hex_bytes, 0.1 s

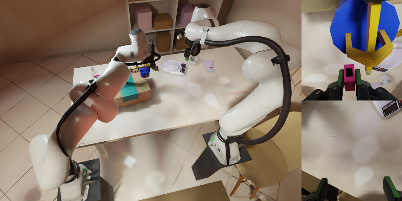R 278 748 914, 0 100 0, 67 0 75, 85. L 32 829 895, 35 93 14, -25 -4 97, 17. Camera 1084, 0 81 59, 100 0 0

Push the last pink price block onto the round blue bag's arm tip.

8008008008008008000108268137F68117F57E5FFF
